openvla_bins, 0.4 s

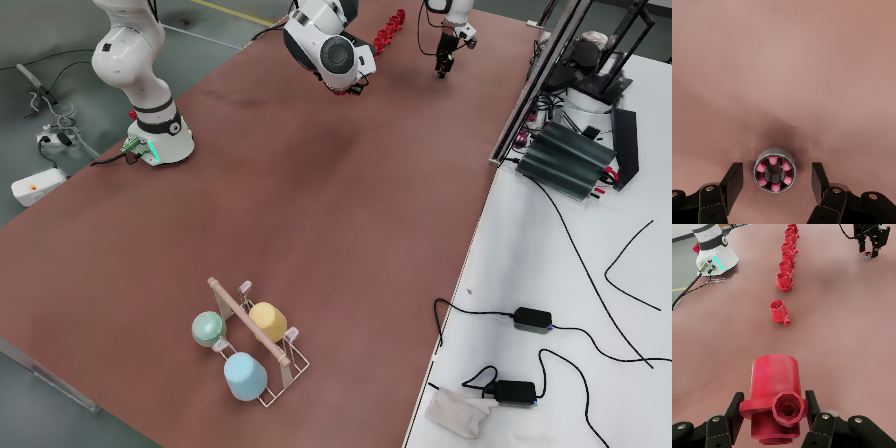R 10 -411 1066, 4 -23 97, 91 41 6, 57. L 451 -659 1572, -6 60 80, 10 80 -60, 58. Camera 859, 6 -60 -80

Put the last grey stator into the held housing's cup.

146 91 142 165 140 122 51 127 128 128 128 127 128 174
